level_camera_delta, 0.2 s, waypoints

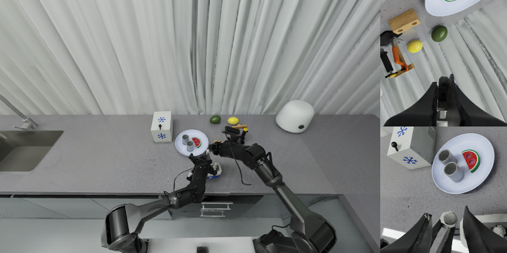R 98 562 393, -47 66 59, 86 49 14, 29. L 61 624 397, 24 33 91, -80 -46 38, 9. Camera 822, -2 73 68, 100 2 0

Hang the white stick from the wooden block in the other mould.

R493515506498500499501 L500500500500500500491
